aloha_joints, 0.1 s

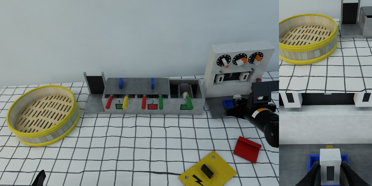R joints 1 112 -42 -3 -38 2, 459 -287 54, 88 3 -47, 4 -100 2, 19. L joints 2 -1 0 -6 19 6, 178 292 165, 96 -2 -27, -3 -100 -2, 100. Camera 5 20 564, 71 3 -70, -1 -100 -5
[0.030, -0.016, -0.007, -0.098, 0.339, 0.108, 1.00, 0.010, 1.949, -0.727, -0.047, -0.664, 0.031, 0.19]

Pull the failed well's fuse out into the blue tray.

[0.030, -0.016, -0.007, -0.098, 0.339, 0.108, 1.00, 0.011, 1.930, -0.754, -0.048, -0.580, 0.028, 0.00]
